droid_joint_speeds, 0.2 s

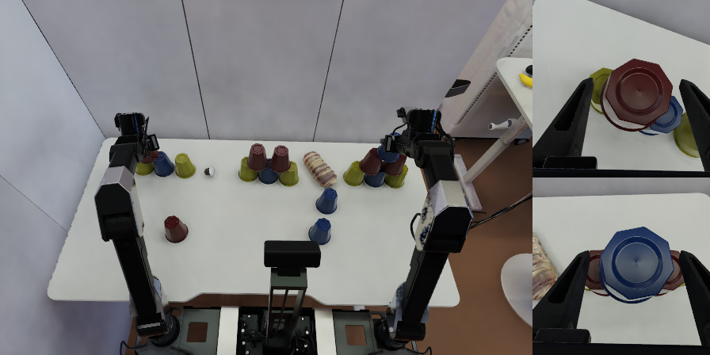R joints -3 115 -113 41 2 0, 488 -347 212, 72 -2 -69, -3 -100 0, 72. L joints 10 119 -102 23 8 -8, 514 446 142, 69 26 -68, 35 -94 0, 72. Camera -149 50 962, 55 -1 -83, 1 -100 2

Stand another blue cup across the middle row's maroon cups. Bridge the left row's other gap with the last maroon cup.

[0.00, 0.02, -0.10, 0.05, 0.00, 0.00, 0.26, 0.00, -0.01, -0.05, 0.03, 0.00, 0.00, 0.26]
